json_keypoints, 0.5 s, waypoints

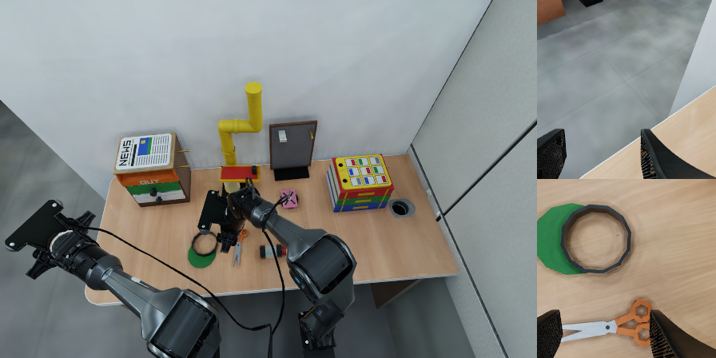R 255 78 102, 12 32 -94, 97 -25 4, 62. L 195 454 250, 42 64 -64, 84 -55 1, 53. Camera -118 -34 916, 55 -2 -83, -7 -100 -2
{"right": {"points": [240.1, 40.5, 214.5, 215.4, 88.5, 99.7, 294.6, 68.3, 103.4]}, "left": {"points": [144.7, 376.9, 327.0, 225.7, 433.8, 250.0, 164.8, 473.4, 249.5]}}

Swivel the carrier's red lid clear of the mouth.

{"right": {"points": [218.9, -31.8, 207.9, 176.9, -17.5, 89.0, 259.4, -19.7, 88.2]}, "left": {"points": [144.8, 376.9, 327.2, 226.0, 433.7, 250.3, 164.8, 473.5, 249.8]}}
